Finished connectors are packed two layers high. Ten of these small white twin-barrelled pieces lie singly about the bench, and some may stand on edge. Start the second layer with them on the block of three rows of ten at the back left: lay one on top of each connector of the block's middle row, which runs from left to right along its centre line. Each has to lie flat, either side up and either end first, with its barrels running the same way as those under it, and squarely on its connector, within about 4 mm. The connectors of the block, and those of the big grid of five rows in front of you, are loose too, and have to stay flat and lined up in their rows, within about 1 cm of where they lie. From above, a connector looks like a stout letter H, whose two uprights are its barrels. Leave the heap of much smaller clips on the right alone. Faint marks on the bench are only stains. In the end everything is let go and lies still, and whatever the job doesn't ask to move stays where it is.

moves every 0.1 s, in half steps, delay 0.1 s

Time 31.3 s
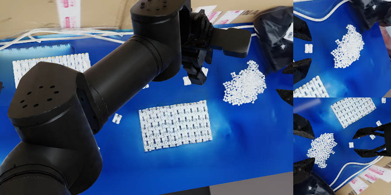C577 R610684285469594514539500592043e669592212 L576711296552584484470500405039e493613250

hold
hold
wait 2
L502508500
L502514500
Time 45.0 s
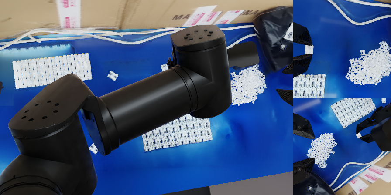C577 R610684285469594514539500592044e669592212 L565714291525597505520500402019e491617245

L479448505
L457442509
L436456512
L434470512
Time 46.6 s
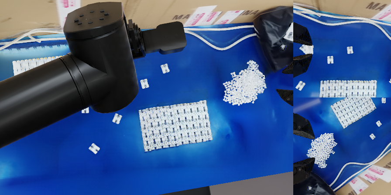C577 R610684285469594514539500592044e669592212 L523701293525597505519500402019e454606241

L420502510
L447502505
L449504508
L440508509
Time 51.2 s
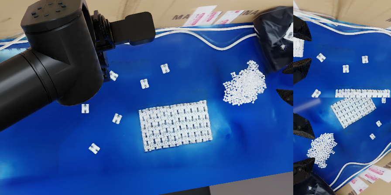C577 R610684285469594514539500592044e669592212 L513702297524597506522500403039e449604239

L576500502500494500500
L575504499
L575504499498496498500
L572510501500494498500e564530506
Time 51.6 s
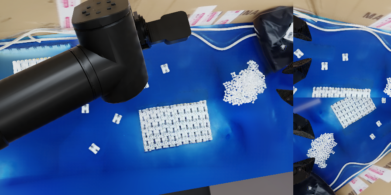C577 R610684285469594514539500592044e669592212 L528701298524597507526501403039e460609243

L570514501e566530504
L567516494498496500500
L543510497
L530514500500496500500
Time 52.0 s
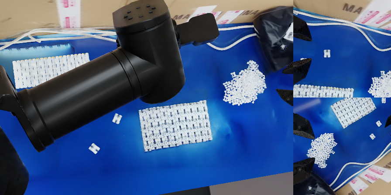C577 R610684285469594514539500592044e669592212 L542704298525597508528500404039e472613244

L522522501
L525522497
L520518499498498500500
L516516500
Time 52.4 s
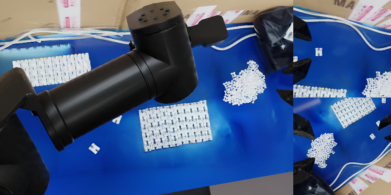C577 R610684285469594514539500592044e669592212 L546707298524597508530500405039e477615245

L512514500
L512510500500498500500
L512510500
L512510498
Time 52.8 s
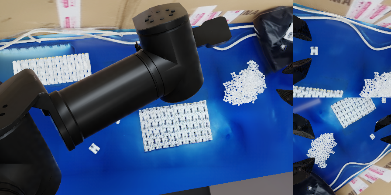C577 R610684285469594514539500592044e669592212 L549709298524597508531500405039e481616245

L508510499
L504506499
hold
hold
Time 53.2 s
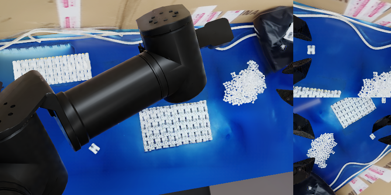C577 R610684285469594514539500592044e669592212 L550710298524597508531500405039e482616245

hold
L502508500500498500500
L502514500
L502516498
L500514500
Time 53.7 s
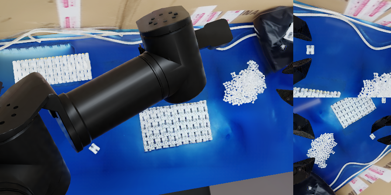C577 R610684285469594514539500592044e669592212 L551712298524597508532500405039e483617244

L500512500
L500514500
L500510498
L500504498
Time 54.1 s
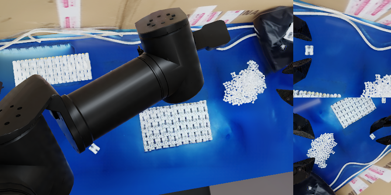C577 R610684285469594514539500592044e669592212 L551715298524597508532500405039e484617244

L502500498500500500473
L502500500502500500473
L500500500500500500480
L500500498500500500492
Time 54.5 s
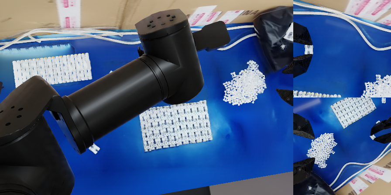C577 R610684285469594514539500592044e669592212 L551715298524597508532500405020e484617244

L500500500500500500494
L500500500500500500494
L500500500500500500494
L500500500500500500504
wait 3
L500482500
L500464500
L484450502
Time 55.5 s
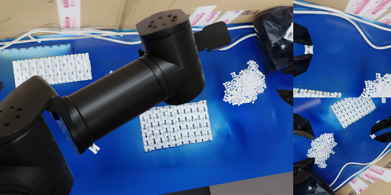C577 R610684285469594514539500592044e669592212 L551713298524597508532500405019e483617244

L465446504502504498500
L443458505502506500500
L433468504
L435478502500504500500
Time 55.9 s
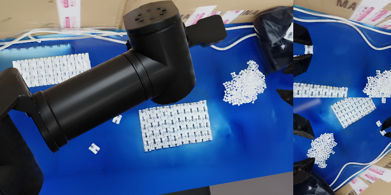C577 R610684285469594514539500592044e669592212 L543704297525597508530500405019e473614244

L436484500500504500500
L429488501502506500500
L432490497
L432494499500504500500
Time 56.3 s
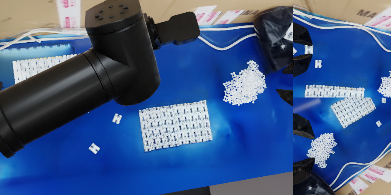C577 R610684285469594514539500592044e669592212 L529701297525597507527500404019e461610242

L432494499
L429496501502504502500
L432500499
L428502499500506500500
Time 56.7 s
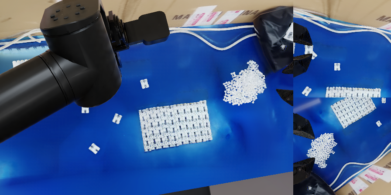C577 R610684285469594514539500592044e669592212 L516701296525597506524500403019e451606238

L430504497
L427508501502504502500
L428512499
L428514497500504502500
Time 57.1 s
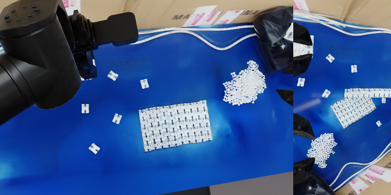C577 R610684285469594514539500592044e669592212 L502702296526596506520500402019e443601234

L440524494
L454528496500504500500
L462528495
L468524496
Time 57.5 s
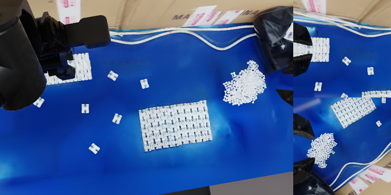C577 R610684285469594514539500592044e669592212 L492706296526596505518501402019e439599231

L476520497498502502500
L482514498
L492512499
L500512502
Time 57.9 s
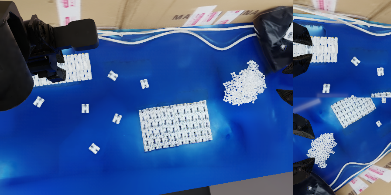C577 R610684285469594514539500592044e669592212 L487709295525597504517500401019e439599230

L504516501
L504512499
L506510497
L508510499
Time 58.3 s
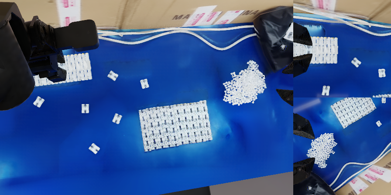C577 R610684285469594514539500592044e669592212 L488711296525597504517500401019e440600231

L506508499
L502504498
hold
hold
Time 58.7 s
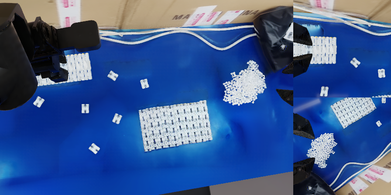C577 R610684285469594514539500592044e669592212 L488712296525597504517500401019e441601231

L500502498502500500514
L500502498500500500510
L500500498500500500507
hold
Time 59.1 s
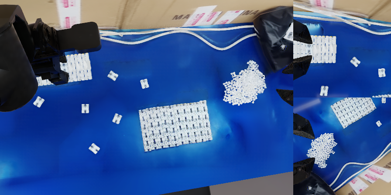C577 R610684285469594514539500592044e669592212 L489713295525597504517500401027e441601231

hold
hold
hold
L500484500
L500468500
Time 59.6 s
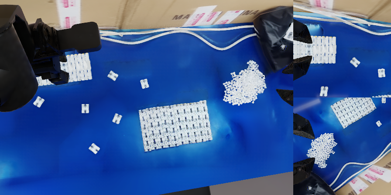C577 R610684285469594514539500592044e669592212 L489712295525597505517500401028e440600231

L526456499500498500512
L553452499500496500512
L575464493500498498509
L579478494502498496500
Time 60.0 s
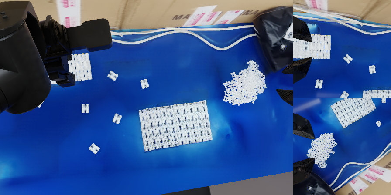C577 R610684285469594514539500592044e669592212 L494705294524597504519500402037e440600231

L580486492
L552492490498498498500
L552496490
L562500490500496500500
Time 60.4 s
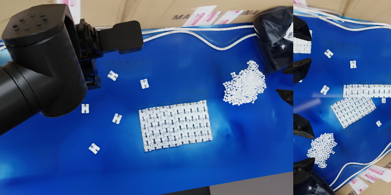C577 R610684285469594514539500592044e669592212 L506702293525597505521500402039e444603234

L582500486
L554500489
L550504490500498498500e534526500
L560510489500494500500e546534502
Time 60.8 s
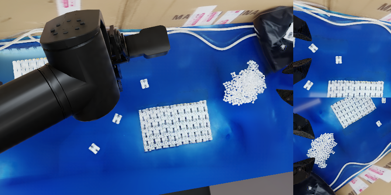C577 R610684285469594514539500592044e669592212 L518702292525597507522501403039e451607236

L575512481
L550508490
L533514494
L529522494500498500500
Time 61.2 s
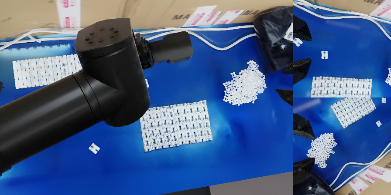C577 R610684285469594514539500592044e669592212 L529704290525597507524501403039e459612236

L528522489
L521520491498498500500
L517516496
L515512496
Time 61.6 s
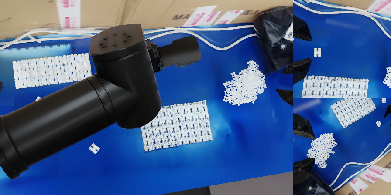C577 R610684285469594514539500592044e669592212 L534708289525597507526501403039e463615236

L514510498500498500500
L515510496
L515510496
L510508497
